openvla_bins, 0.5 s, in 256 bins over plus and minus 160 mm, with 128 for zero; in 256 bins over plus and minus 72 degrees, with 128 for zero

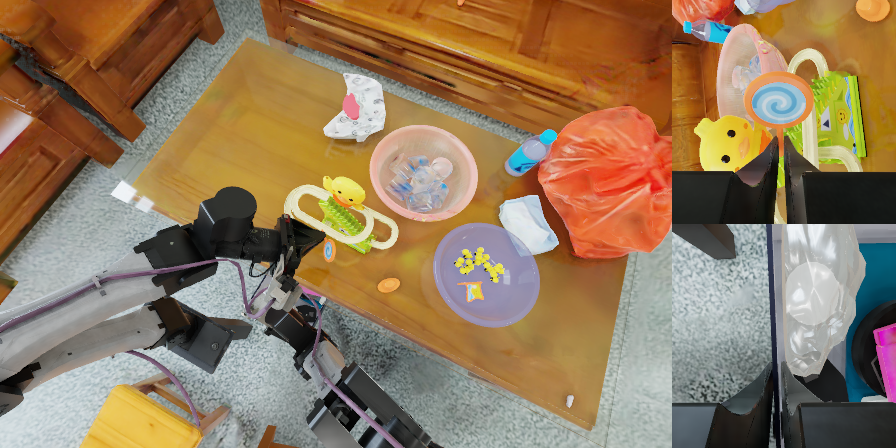R -134 258 836, -54 -6 84, 50 -83 26, 5. L -31 26 591, 90 15 40, -38 70 60, 4. Camera 986, 0 -32 -95

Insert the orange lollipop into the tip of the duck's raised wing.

111 111 148 128 128 129 0 158 47 91 113 161 85 0
